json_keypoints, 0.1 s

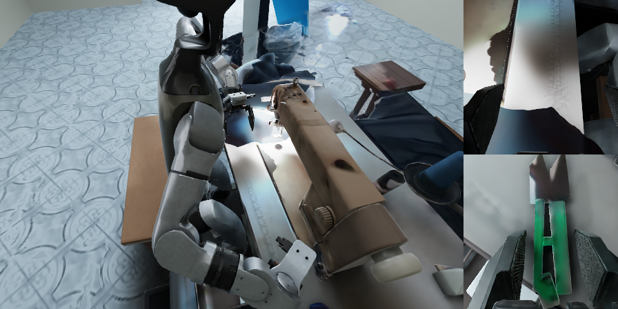R 132 -346 12, 37 29 -88, 58 -81 -2, 37. L 130 70 86, 2 -78 -62, -100 -4 1, 82. Camera -14 -414 587, 15 61 -78, 97 -24 0
{"right": {"points": [87.2, -381.0, 118.0, 115.2, -322.8, 12.9, 148.6, -369.2, 11.6]}, "left": {"points": [127.4, 164.4, 160.7, 79.5, 68.6, 86.4, 181.2, 72.3, 85.7]}}

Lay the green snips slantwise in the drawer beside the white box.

{"right": {"points": [88.5, -379.9, 116.5, 125.4, -334.9, 10.8, 140.4, -355.2, 10.5]}, "left": {"points": [127.4, 164.3, 160.7, 79.4, 68.4, 86.4, 181.5, 72.2, 85.8]}}
